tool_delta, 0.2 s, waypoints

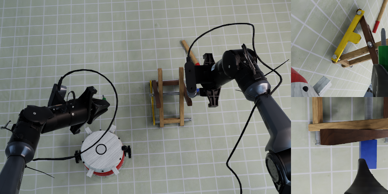R 152 949 410, -27 96 12, -7 -14 99, 30. L -113 916 342, 65 63 43, 40 -76 52, 10. Camera 1074, 0 93 37, 100 0 0

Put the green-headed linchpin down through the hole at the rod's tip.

R500500500500500500499 L478530544501480457490
